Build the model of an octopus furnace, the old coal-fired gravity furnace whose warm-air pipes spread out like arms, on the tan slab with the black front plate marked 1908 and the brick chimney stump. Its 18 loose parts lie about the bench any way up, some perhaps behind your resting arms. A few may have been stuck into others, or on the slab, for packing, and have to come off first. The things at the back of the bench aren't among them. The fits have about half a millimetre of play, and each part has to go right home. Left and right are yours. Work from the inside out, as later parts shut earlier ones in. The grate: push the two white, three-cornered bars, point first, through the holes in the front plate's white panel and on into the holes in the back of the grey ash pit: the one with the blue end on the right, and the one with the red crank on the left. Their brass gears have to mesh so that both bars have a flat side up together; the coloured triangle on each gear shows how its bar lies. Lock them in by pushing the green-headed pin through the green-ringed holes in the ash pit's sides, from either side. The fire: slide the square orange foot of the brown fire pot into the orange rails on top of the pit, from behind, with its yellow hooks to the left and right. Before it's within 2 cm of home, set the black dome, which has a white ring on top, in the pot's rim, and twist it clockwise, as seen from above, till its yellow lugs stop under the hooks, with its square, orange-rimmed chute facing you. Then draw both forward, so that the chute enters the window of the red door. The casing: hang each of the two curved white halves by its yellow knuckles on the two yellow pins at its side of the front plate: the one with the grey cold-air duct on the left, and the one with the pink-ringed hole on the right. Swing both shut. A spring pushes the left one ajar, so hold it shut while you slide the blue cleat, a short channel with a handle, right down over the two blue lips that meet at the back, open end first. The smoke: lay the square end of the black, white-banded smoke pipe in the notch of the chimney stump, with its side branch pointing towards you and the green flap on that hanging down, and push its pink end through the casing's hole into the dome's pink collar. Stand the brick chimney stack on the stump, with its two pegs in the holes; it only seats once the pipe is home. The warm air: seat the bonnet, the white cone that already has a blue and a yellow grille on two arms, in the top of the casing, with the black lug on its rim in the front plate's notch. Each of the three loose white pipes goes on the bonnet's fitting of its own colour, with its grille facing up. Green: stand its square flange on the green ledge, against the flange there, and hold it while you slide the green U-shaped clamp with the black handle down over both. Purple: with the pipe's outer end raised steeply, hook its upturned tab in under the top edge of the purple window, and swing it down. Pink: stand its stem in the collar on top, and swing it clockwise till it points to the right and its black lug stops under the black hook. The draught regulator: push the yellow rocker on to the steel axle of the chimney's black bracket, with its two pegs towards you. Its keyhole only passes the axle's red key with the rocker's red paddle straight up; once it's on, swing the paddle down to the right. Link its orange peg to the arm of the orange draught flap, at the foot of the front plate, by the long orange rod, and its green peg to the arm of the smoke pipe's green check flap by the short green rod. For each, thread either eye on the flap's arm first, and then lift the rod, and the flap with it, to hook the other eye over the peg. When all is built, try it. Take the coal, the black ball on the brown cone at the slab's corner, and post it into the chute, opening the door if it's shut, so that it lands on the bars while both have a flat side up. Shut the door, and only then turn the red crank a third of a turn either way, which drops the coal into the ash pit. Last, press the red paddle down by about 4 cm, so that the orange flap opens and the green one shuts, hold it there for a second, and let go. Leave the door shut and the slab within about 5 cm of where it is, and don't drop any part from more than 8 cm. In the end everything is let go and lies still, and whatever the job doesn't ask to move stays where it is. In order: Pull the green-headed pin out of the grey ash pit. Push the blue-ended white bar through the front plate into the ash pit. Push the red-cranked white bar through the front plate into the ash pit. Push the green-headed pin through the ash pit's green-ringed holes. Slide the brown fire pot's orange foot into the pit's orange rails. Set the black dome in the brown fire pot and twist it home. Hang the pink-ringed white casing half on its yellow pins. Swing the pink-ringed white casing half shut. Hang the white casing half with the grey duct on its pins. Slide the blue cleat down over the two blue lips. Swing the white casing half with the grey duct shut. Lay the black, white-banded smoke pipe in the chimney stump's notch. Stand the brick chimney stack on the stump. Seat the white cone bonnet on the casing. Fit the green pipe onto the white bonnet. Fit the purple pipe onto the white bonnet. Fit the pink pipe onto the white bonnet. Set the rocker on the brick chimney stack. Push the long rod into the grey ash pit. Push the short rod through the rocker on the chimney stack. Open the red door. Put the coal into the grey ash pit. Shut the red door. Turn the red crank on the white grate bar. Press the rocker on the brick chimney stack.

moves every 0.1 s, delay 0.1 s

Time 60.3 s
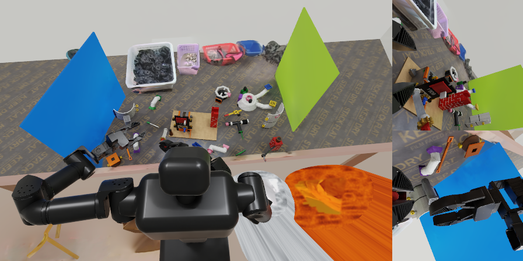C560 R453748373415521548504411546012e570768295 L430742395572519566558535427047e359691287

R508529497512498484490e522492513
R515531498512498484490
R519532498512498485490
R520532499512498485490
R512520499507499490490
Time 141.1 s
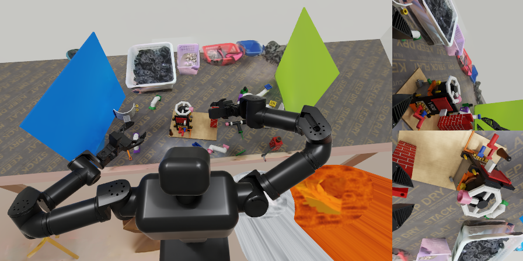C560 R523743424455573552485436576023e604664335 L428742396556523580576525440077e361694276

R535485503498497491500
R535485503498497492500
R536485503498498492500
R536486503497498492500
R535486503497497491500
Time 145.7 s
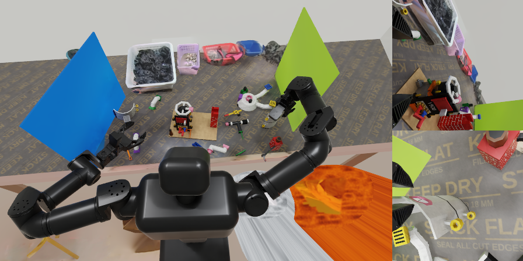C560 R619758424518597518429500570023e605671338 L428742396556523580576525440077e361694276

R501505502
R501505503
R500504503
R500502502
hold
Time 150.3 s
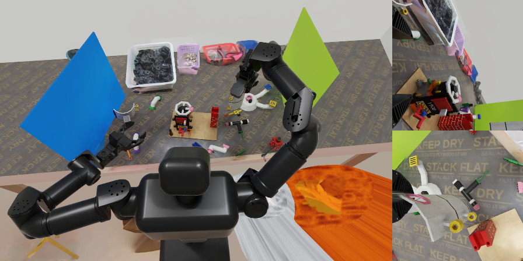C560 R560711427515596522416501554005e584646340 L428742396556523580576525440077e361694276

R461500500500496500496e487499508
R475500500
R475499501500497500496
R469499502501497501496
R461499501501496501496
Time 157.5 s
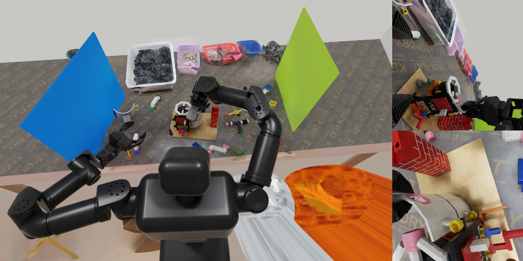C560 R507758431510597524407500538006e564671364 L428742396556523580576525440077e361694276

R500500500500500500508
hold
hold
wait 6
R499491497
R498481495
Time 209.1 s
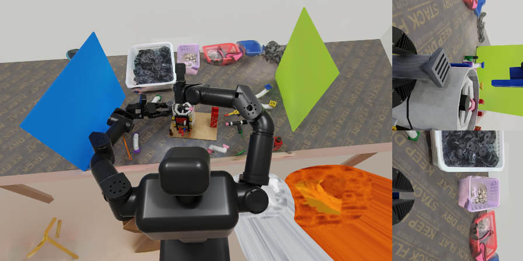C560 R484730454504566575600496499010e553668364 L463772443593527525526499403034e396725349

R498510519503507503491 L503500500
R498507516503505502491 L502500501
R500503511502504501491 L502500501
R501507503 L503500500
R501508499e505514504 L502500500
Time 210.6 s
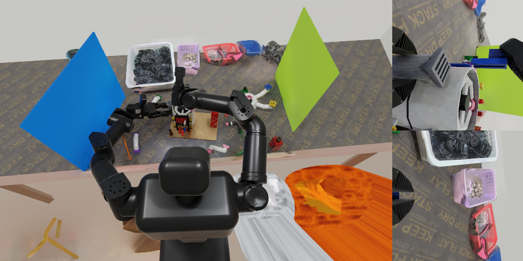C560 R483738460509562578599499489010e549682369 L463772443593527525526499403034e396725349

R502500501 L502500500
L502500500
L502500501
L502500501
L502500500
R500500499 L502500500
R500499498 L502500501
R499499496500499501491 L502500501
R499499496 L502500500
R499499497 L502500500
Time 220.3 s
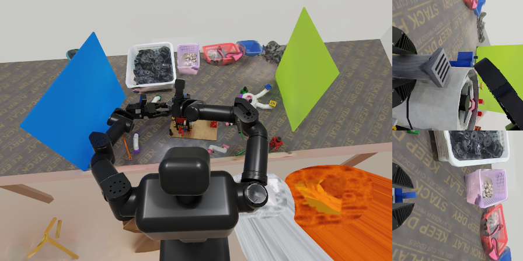C560 R482749450508562578599500490020e555695370 L463772443593527525526499403034e396725350

L502500500500500499516
L502500501500500500514
L500501500500500500507
hold
hold
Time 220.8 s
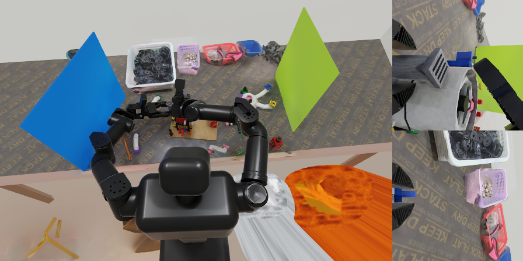C560 R483748451508562578599500489020e555695370 L464771444593526525526499403049e396725350

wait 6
L494498499
L488497497
L483496496
L483495496
L484494496
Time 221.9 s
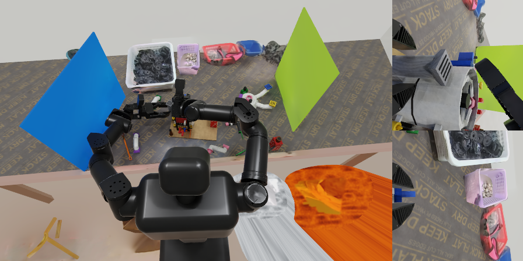C560 R483748451508562578599500489020e556694369 L459771442593526524525499403049e394725348

L484494496
R511498504497493498500 L490495498
R522496508495485495500 L496497499
R532492512496483494500 L500498500
R530493510495482494500
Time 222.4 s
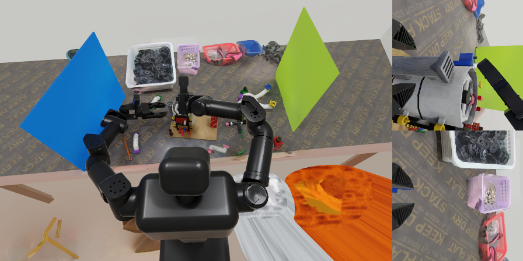C560 R487747452499566576600496504020e562690368 L455769441594526524525499403049e392724347

R530495509495483494500
R531493512496484494500
R532494512495483494500
R533493512495483494500
R533493513496484494500
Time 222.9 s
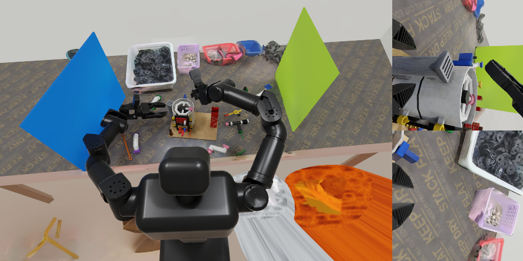C560 R501745456481574565592489539020e572680364 L455769441594526524525499403049e392724347

R532494512495483494500
R533496510495483494500
R533498508496484494500
R532505501495484494500
R533509497495484493500
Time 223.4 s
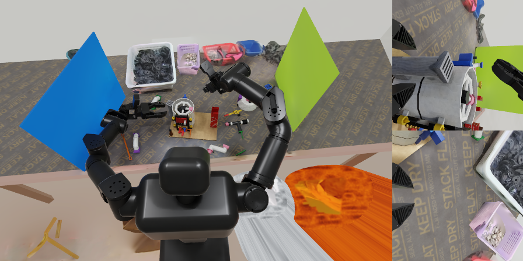C560 R516744459469582548570486570020e575674362 L455769441593526524526499403049e392724347

R532516490495484494500
R530521485495485495500
R523519486496490496500
R520519485497490496500
R521520482496487496500
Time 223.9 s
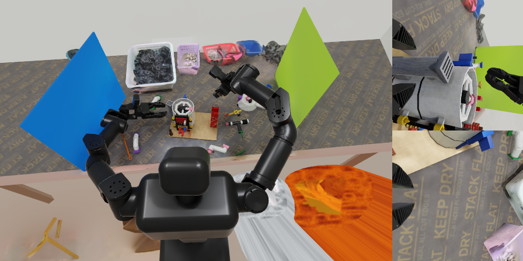C560 R528751453465587534549486586020e580673359 L455769441593526524526499403049e392724347

R523522483496489496500
R522522483496489496519
R523523481496487495519
R522521483496489496515
R522521482496489496506
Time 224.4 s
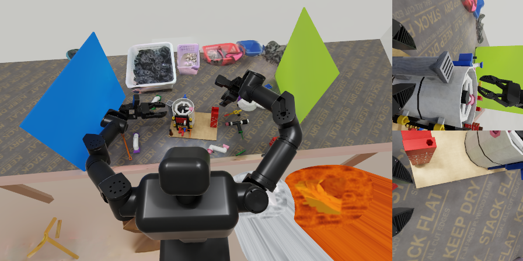C560 R538761444465592520528490595038e586675357 L455769441593526524526499403049e392724347

R524523481496487496500
R522523482495489496500
R523522483495489496500
R523521483496488496500
R523521484496490496500
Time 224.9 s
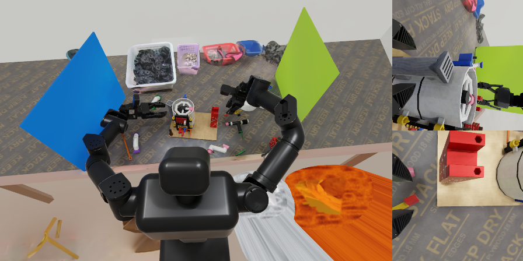C560 R547769437468594507507494600039e589678356 L455769441593526524526499403049e392724347

R514514490497494497500
R512511492498496498500
R512511491498495498500
R513512491498495498500
R511510493498496498500
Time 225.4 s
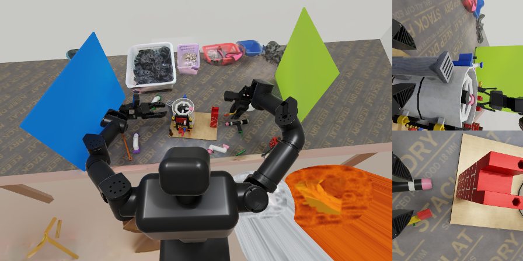C560 R553775432471596500495498600039e591681355 L455769441593526524526499403049e392724347

R509508493498497498500
R507507494499497499500
R506506495499497499500
R508506495
R507506495499498499500
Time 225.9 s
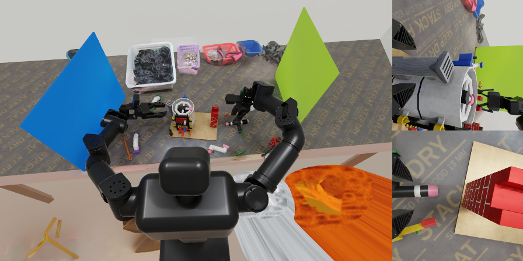C560 R556778429473596497489500599039e591682355 L455769441593526524526499403049e392724347

R507506495498497499500
R505505496
R504504498
R502502498
R502502498
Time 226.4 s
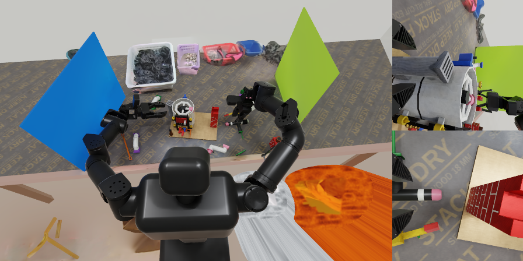C560 R557779428474596495486501599039e591683355 L455769441593526524526499403049e392724347

R502502499
R502502499
R501502499
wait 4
R498510499
R496517498
R495519497
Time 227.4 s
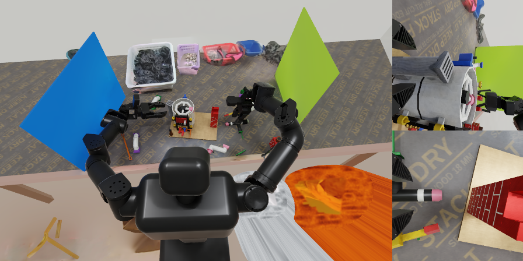C560 R557783428474596494486502599039e591684356 L455769441593526524526499403049e392724347

R497512499
R497510500
R497509501
R497508500
R498505500
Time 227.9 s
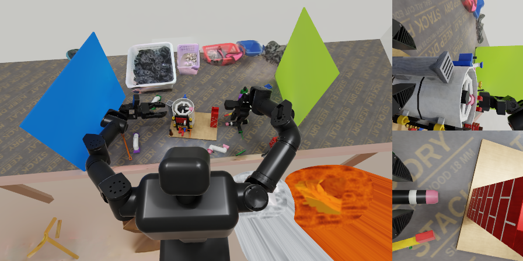C560 R556788427474597494486502599039e589687357 L455769441593526524526499403049e392724347

R498505500
R497505500
R497506500
R498505501
R499502501
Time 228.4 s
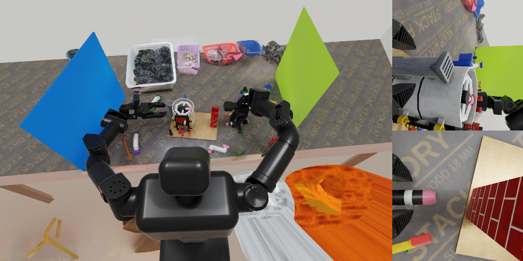C560 R555791427474597494486502599039e589688358 L455769441593526524526499403049e392724347

hold
R498499501
R498499501
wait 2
R500500500501500500461
R500500500501500499461
R501500500500500499471
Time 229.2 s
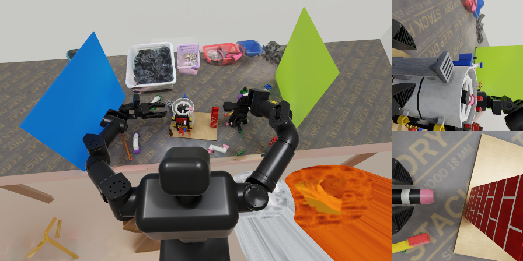C560 R554792427474596495486501599026e588689358 L455769441593526524526499403049e392724347

R501500500500500500479
R501500500500500500479
R500500500500500500479
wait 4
R497478496
R493455492500501500490
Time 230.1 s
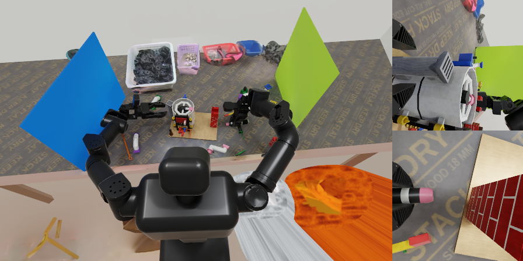C560 R554791426475597494486502599022e589687357 L455769441593526524526499403049e392724347

R480447485501503500490
R471454475501504500490
R468459468500503501490
R469458469501504501490e511474481
R468458472501504500490e506477484
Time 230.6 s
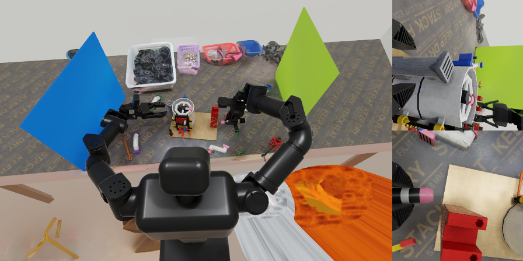C560 R543767415475597497495502600022e593669350 L455769441593526524526499403049e392724347

R463456474501504501490
R465466492501503501490
R468476508501503500490
R470481515501504500490
R481488510
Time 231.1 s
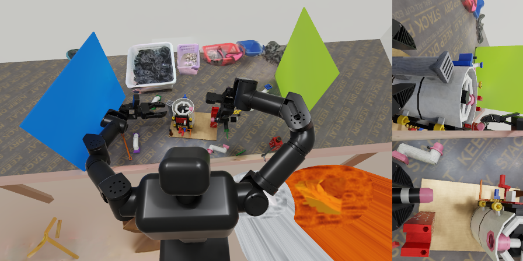C560 R528752411474597499501501600022e589661348 L455769441593526524526499403049e392724347

R483491514501502500490
R479492520500504500490
R472489525500503500490
R482493517
R483495516500503500490
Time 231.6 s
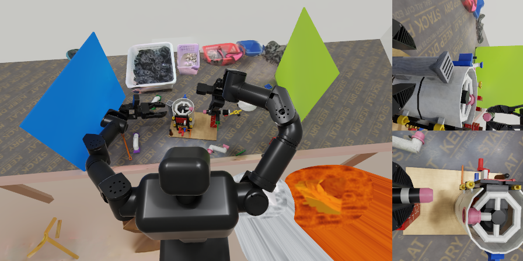C560 R518748420475597501506500600022e578660354 L455769441593526524526499403049e392724347

R482495516500504500490
R480494516
R485495513500502501490
R489497511
R492502505
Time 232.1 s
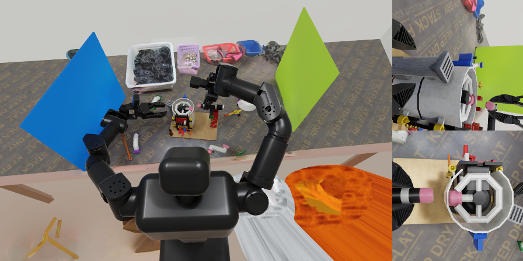C560 R510745428475597503510500599022e569661359 L455769441593526524526499403049e392724347

R495507502
R496508501
R496506500
R496505500
R496505500
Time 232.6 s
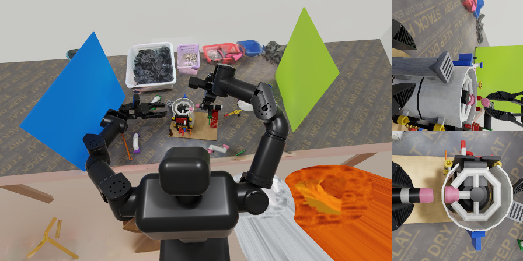C560 R509748429475597503511500599022e567663360 L455769441593526524526499403049e392724347

R496506500
R497504500
R497502500
R498500500
R498499500
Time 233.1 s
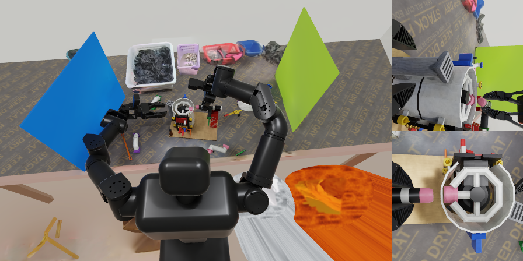C560 R508750429475597502511500599022e566664361 L455769441593526524526499403049e392724347

R498499500
R498499500
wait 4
R498502500
R497504500501501500490
R498504500
R499502498
hold
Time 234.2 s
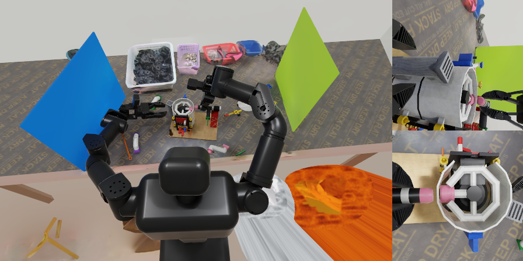C560 R507751429474597504511499599022e566665361 L455769441593526524526499403049e392724347

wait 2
R502502499
R502503499499500501490
R502502500
R502501500
R502500501
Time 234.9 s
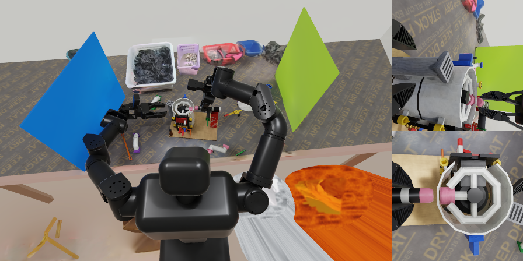C560 R507752429474596503511500599022e567665361 L455769441593526524526499403049e392724347

R502500501
R502500501
hold
R501502501501500499490
R501504501
R501506500
R501506499
R500505500
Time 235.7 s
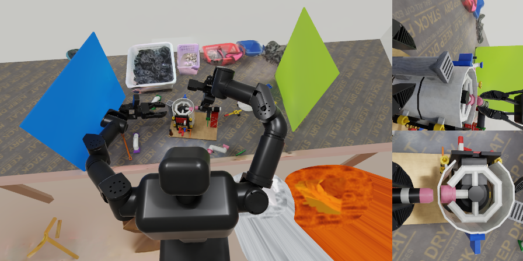C560 R507753429474596504511499599022e567665361 L455769441593526524526499403049e392724347

R500504500
R500502500
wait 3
R500503500
R499506500500499500490
R499507500
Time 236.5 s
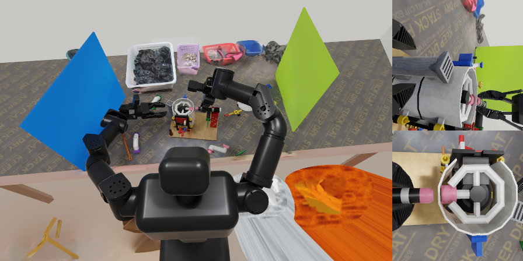C560 R507754429474596503511500599022e567666362 L455769441593526524526499403049e392724347

R500507500
R500506500
R500506500
R500504500
hold
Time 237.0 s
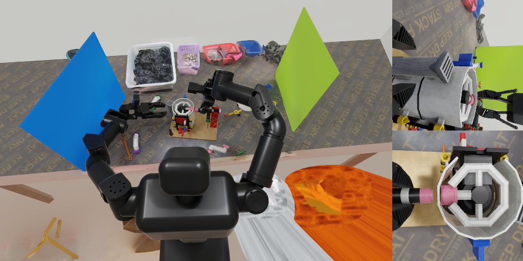C560 R507758429474596503511500599022e567668362 L455769441593526524526499403049e392724347

hold
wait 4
R497500500
R495500500
R495500500
R494500501
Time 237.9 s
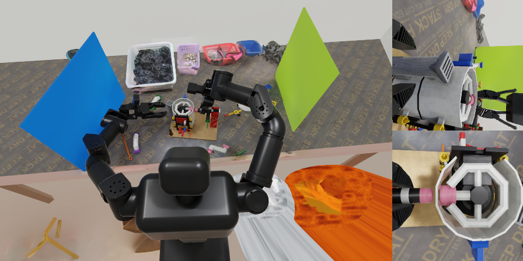C560 R506758429474597503510499599022e566668363 L455769441593526524526499403049e392724347

R494500501
R495500500
R496500500
R495500500
R495500501
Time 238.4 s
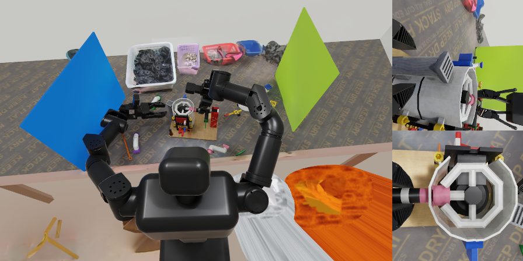C560 R504758429474597503510499599022e564668363 L455769441593526524526499403049e392724347

R495500500
R496500500
R495500500e500506502
R494500500e499507503
R500500500500500500490
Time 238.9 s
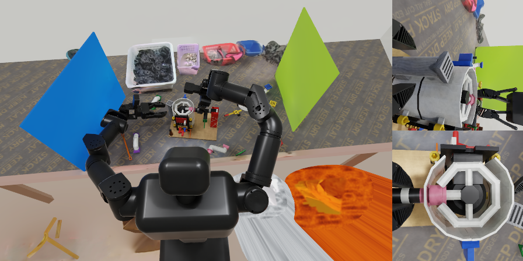C560 R502758430474597503511499599022e563669364 L455769441593526524526499403049e392724347

R500500500
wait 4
R499499500
R498498500
R497498500
R496499501
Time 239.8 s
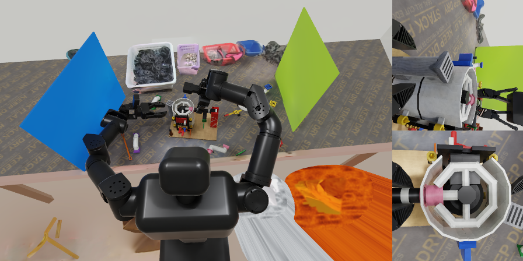C560 R502758430475597503511499599022e563670364 L455769441593526524526499403049e392724347

R496499501
R496499500
R495499500
R494499501
R495499501e500506502
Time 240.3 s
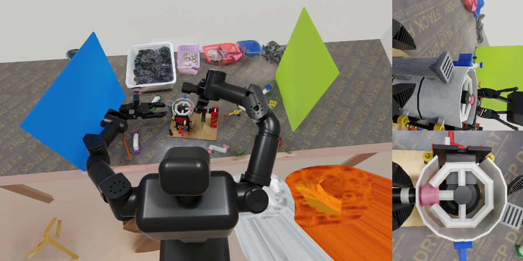C560 R500758430475597503511499599022e561670364 L455769441593526524526499403049e392724347

R496499501e502506502
R497499500
R498499500
R498499500
R498499500
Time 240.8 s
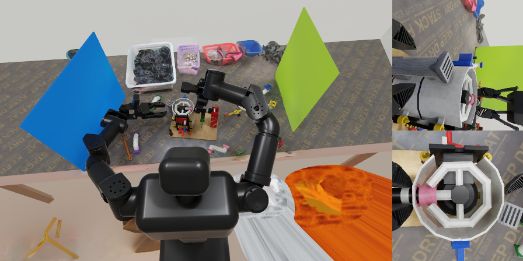C560 R500758430475597503511499599022e561671365 L455769441593526524526499403049e392724347

R498499500
hold
hold
hold
R498499500500500501514
R498499500500500501512
R498499500500499501510
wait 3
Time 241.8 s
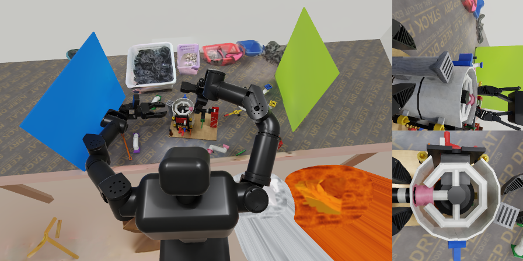C560 R499757430474597503510499599032e561671365 L455769441593526524526499403049e392724347

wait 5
R502494500
R504488500
R504483500
R504483500
R504483500
R505483500
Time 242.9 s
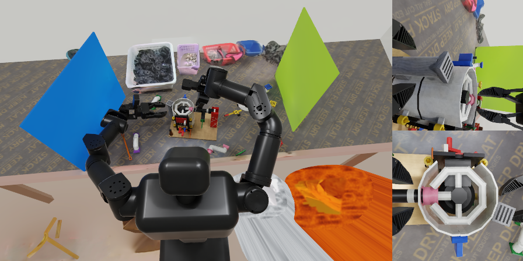C560 R500751430474597503510500599032e563669364 L455769441593526524526499403049e392724347

R503489500
R501496500
hold
hold
R512500491500500499534
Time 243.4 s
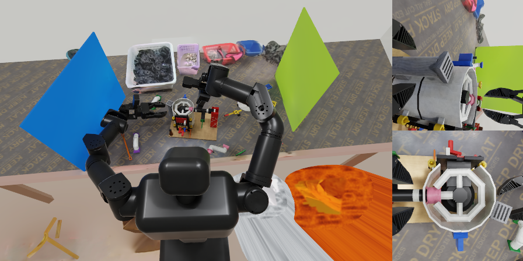C560 R501748430474596503510500599032e565666362 L455769441593526524526499403049e392724347

R524500482500499498534
R530499478500498499526
R518500485501498499510
R518500486501498499500
R523500481500498499500
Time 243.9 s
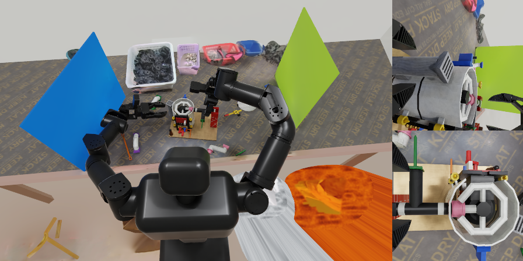C560 R512748422476597503508499600066e575664358 L455769441593526524526499403049e392724347

R530499479500498498500
R518500485
R518500485
R524500481500498499500
R530499479501498498500
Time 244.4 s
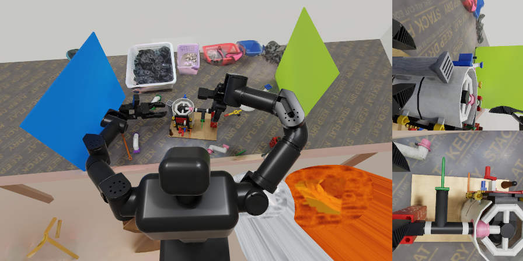C560 R523748413478597502505499600066e586662351 L455769441593526524526499403049e392724347

R518499485
R518500485500498499500
R524500481
R529500478500498499500
R518500486
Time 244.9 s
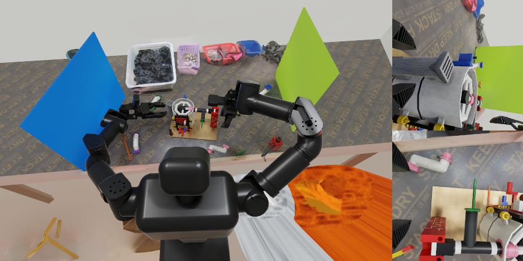C560 R535749403480598502502499600066e597662342 L455769441593526524526499403049e392724347

R518500485500498499500
R524500481
R528500478500498499500
R517500485
R518500487500498499500
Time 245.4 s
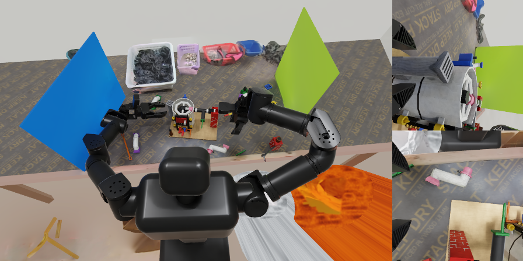C560 R547749394482598501499499600066e607665331 L455769441593526524526499403049e392724347

R526501484
R530503481500498499500
R518502488
R519505494500498499500e513519485
R528508497501497498500
